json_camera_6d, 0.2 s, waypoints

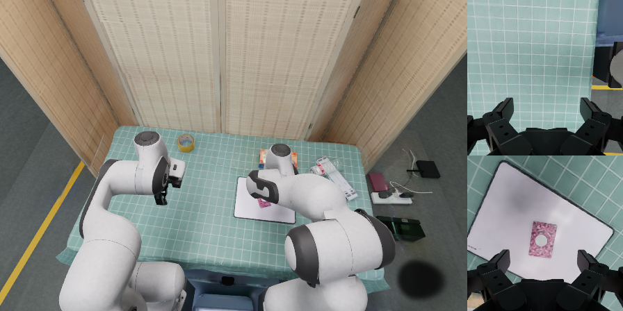R 157 162 1173, -3 56 83, -91 33 -25, 85. L -255 141 988, -4 58 81, -9 81 -59, 85. Camera 1208, 2 -55 -84
{"right": {"position": [0.157, 0.162, 1.173], "rotation": [0.411, 0.764, -0.497, -0.911, 0.328, -0.250], "gripper": 0.085}, "left": {"position": [-0.255, 0.141, 0.988], "rotation": [0.995, 0.096, -0.026, -0.093, 0.806, -0.585], "gripper": 0.085}}

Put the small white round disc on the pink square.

{"done": true}
